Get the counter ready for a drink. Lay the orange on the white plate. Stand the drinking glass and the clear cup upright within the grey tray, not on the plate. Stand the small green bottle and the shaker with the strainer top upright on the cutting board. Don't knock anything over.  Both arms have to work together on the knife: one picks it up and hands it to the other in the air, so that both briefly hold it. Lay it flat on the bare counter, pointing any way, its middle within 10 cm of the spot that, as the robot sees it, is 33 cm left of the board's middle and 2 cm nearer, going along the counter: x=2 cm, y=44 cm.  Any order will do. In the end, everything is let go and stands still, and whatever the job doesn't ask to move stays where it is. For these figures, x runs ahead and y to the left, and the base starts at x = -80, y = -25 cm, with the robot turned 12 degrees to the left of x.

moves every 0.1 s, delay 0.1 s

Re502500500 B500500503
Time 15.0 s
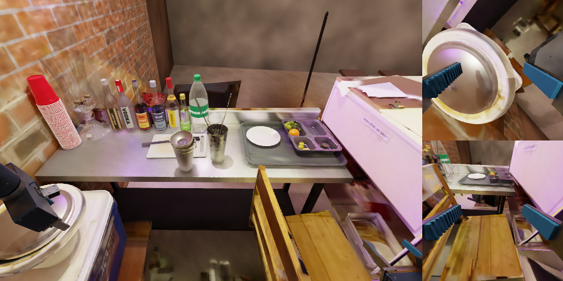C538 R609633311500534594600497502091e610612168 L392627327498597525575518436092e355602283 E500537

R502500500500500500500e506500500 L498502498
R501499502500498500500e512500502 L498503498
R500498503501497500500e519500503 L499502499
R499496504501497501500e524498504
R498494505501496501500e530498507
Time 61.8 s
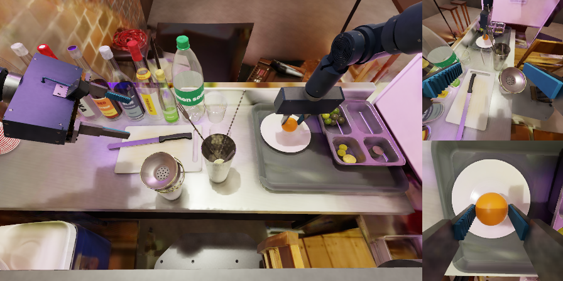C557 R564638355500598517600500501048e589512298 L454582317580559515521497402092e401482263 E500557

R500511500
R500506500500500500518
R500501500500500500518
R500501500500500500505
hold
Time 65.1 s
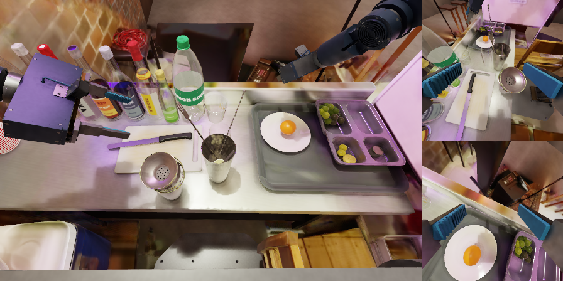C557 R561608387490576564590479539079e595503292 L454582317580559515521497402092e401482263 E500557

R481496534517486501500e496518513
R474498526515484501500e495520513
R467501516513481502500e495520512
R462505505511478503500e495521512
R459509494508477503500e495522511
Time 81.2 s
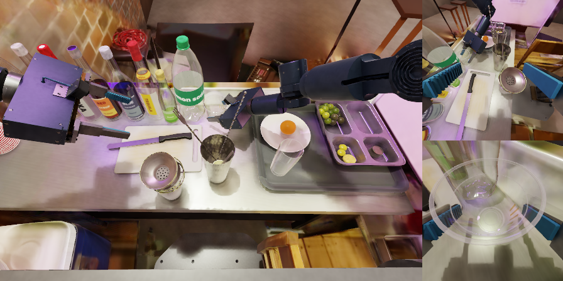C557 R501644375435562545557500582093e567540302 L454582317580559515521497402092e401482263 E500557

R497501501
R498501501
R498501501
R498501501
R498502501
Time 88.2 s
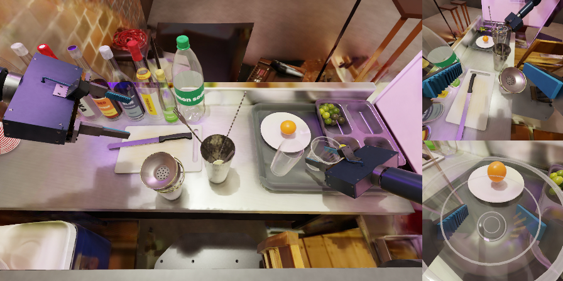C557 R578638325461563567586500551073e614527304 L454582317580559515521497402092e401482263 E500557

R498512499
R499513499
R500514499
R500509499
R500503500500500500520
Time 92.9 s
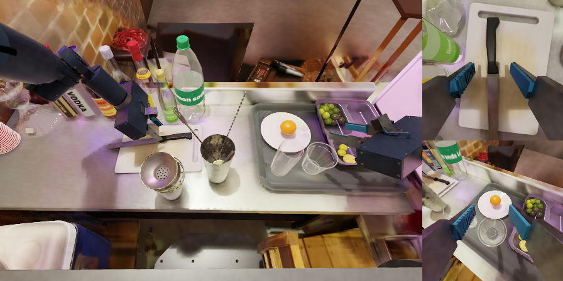C557 R578604324461562568586500550051e612487269 L453640348537593505514500401052e427518295 E500557

L503508501500500500490
L503508500500500500491
L503507500
L503506501
L502505500
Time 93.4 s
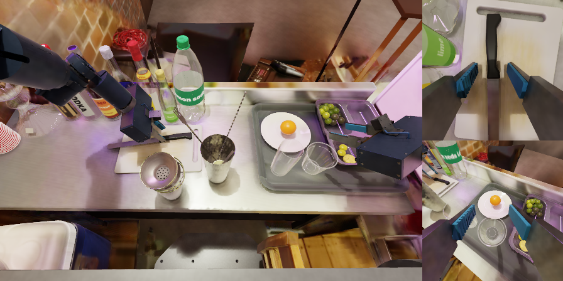C557 R578604324461562568586500550051e612487269 L455644349537593505514500401044e428521296 E500557

L501505500
L501505500
L501505500
L501504500
L501503500
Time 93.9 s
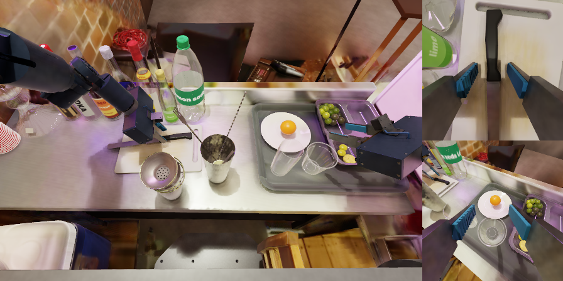C557 R578604324461562568586500550051e612487269 L456646349537593505515500401044e428523297 E500557

L501503500
L501503500
L500503500
L500503500
L501503500
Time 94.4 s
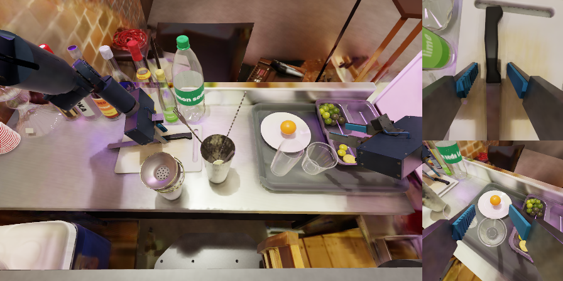C557 R578604324461562568586500550051e612487269 L456648349537593505515500401044e429524298 E500557

L501503500
L500502500
L500502500
L501503501
L501503501
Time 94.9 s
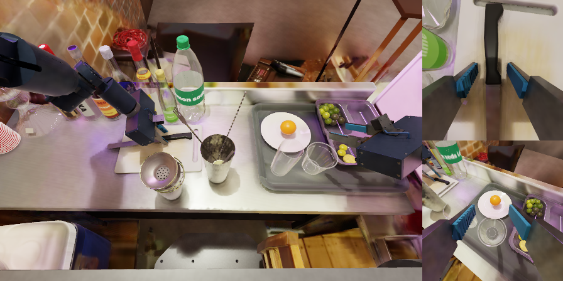C557 R578604324461562568586500550051e612487269 L456649349537593505515500401044e429525298 E500557

L500503500
L500503500
hold
hold
hold
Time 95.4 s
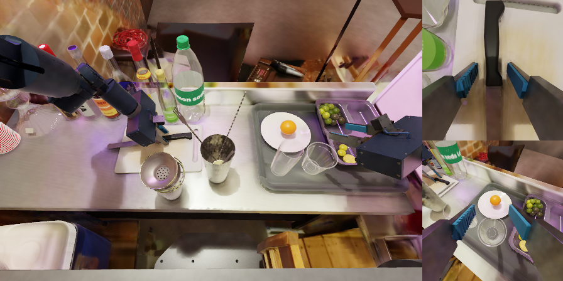C557 R578604324461562568586500550051e612487269 L456650349537593505515500401044e429526298 E500557

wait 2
L501500500500500500460
L501499500500501500460
L499487499500501500476
L497475498500500500479
L490464493500500500480
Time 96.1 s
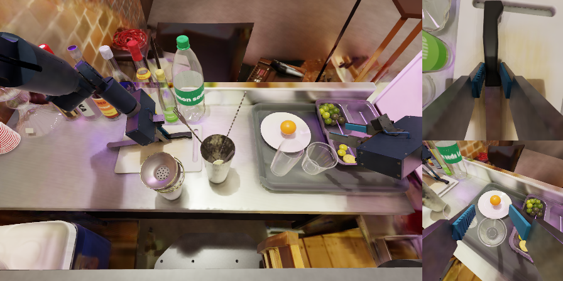C557 R578604324461562568586500550051e612487269 L456647349537593505514500401022e428523297 E500557

L483456487500500500480
L480453486
L479452486
L480452485
L480452485
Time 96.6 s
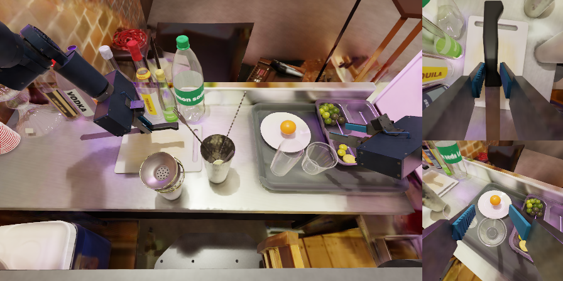C557 R578604324461562568586500550051e612487269 L448623341538593504514499401022e425505286 E500557

L480454486
L481456487
L486467490
L491477493
L496489496
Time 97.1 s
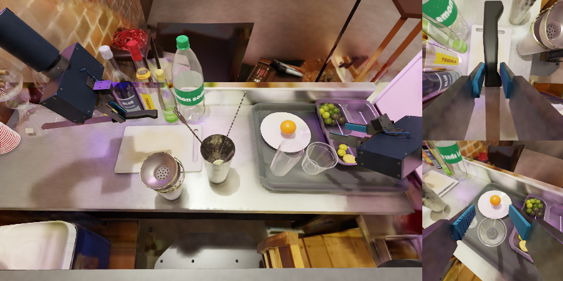C557 R578604324461562568586500550051e612487269 L439601334538593505513500401022e421491274 E500557

L499498499
hold
hold
L506497492500501499490e502497494
L521489472500506495490e503490481
L536480449500511490490e503483467
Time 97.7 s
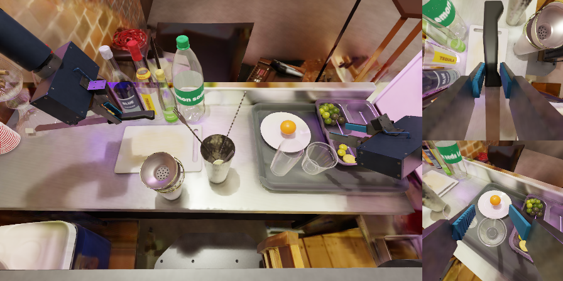C557 R578604324461562568586500550051e612487269 L440599329539592504511499401022e421489269 E500557

L543477434500513488490e504481457
L541477431500513488490e505483454
L533482439500511490490e504488460
L520490462501506494490e502493473
L507496486e501498489
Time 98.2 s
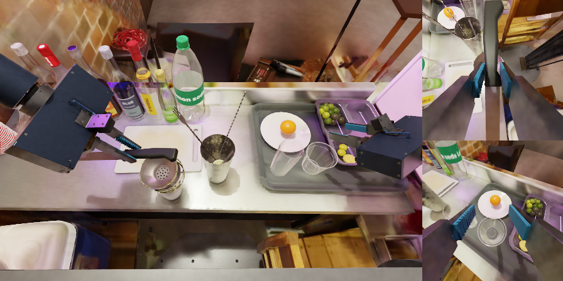C557 R578604324461562568586500550051e612487269 L460589297557582493489499401022e423481250 E500557

L501499498
hold
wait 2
R494498501501499500500e497500500
R477492504502494501500e490498499
R456485506504487502500e480495497
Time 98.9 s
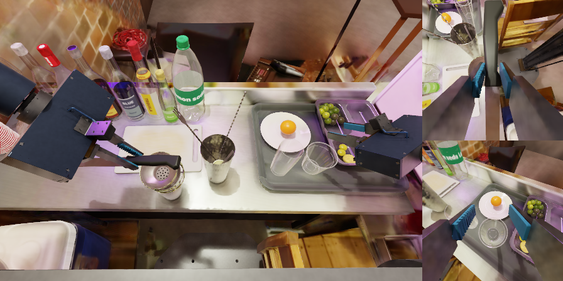C557 R575603325459561568585500552051e610486269 L461588294558581492488499401022e423480248 E500557

R435479503505482503500e472494495
R418475497505478503500e466493492
R407475487505475503500e462493489
R402475474504474503500e460495488
R402478461503474503500e461497485
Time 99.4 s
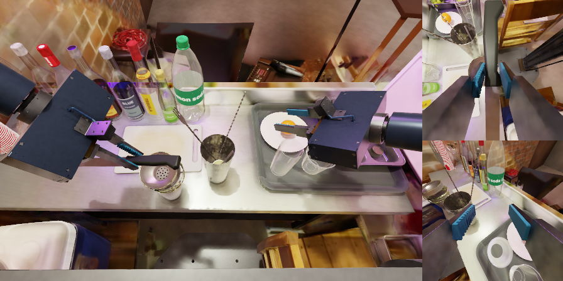C557 R533591322432552551559499581051e594483265 L461588294558581492488499401022e423480248 E500557

R407482452502475503500e463499486
R418486447500478502500e468500486
R434490449499482501500e474501488
R453494459499486501500e481502491
R474498475500492501500e488502495
